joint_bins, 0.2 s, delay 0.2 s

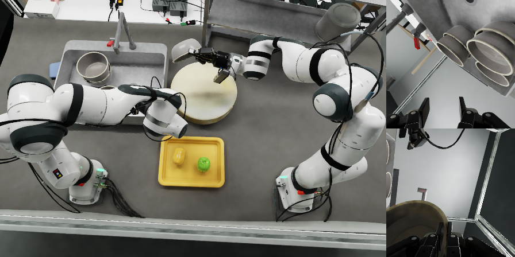R joints 15 22 18 -118 123 104 109, 486 27 377, 5 96 27, -21 -26 94, 10. L joints -49 6 -20 -137 58 80 -12, 335 318 263, 58 78 -22, -68 32 -66, 47. Camera -190 7 1220, 35 0 -94, 4 -100 1

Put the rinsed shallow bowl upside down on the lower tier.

123 121 124 115 130 121 110 1 131 121 132 126 120 140 123 132
